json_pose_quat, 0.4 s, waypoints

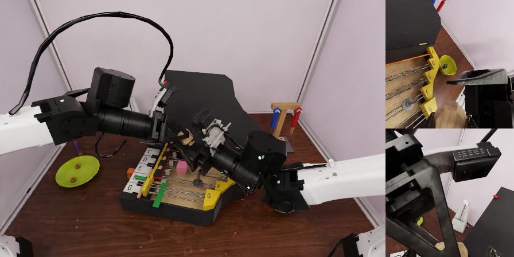R 217 3 306, 63 77 11, 73 -63 26, 68. L 220 16 308, 21 -87 -44, -62 -47 63, 30. Camera -163 -8 630, 78 -1 -62, -2 -100 -1
{"right": {"position": [0.217, 0.003, 0.306], "rotation": [0.226, -0.562, -0.363, -0.708], "gripper": 0.068}, "left": {"position": [0.220, 0.016, 0.308], "rotation": [0.459, 0.816, -0.234, 0.263], "gripper": 0.030}}

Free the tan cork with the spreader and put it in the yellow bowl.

{"right": {"position": [0.219, 0.007, 0.302], "rotation": [0.230, -0.565, -0.364, -0.704]}, "left": {"position": [0.221, 0.016, 0.308], "rotation": [0.464, 0.813, -0.238, 0.261], "gripper": 0.000}}
